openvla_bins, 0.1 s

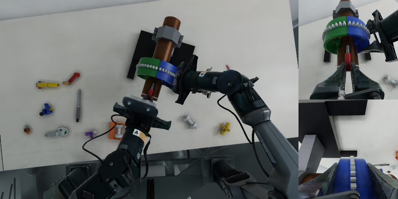R 84 -75 553, -55 -16 82, -31 95 -1, 56. L -4 0 474, 24 -65 72, 95 31 -3, 11. Camera 696, -1 -2 -100

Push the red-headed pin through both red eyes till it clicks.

128 128 128 128 128 128 37 129 127 129 128 128 128 0
